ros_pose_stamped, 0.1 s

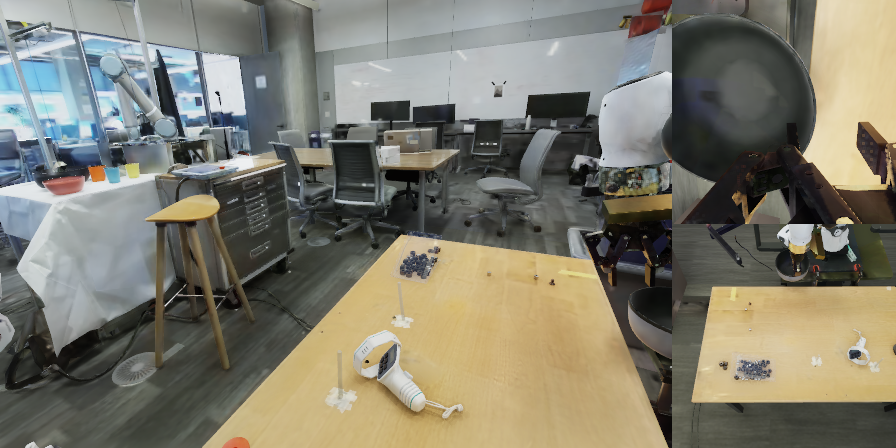R 262 -212 149, -18 -2 -98, 98 8 -18, 45. Camera 469 504 469, 47 -82 -33, -88 -48 -5
pose: {position: {x: 0.2622, y: -0.2115, z: 0.1494}, orientation: {x: -0.675, y: -0.733, z: 0.066, w: 0.059}}
gripper: {position: 0.0452}

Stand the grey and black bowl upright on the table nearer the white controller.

pose: {position: {x: 0.2654, y: -0.2145, z: 0.1501}, orientation: {x: -0.676, y: -0.732, z: 0.067, w: 0.060}}
gripper: {position: 0.0458}
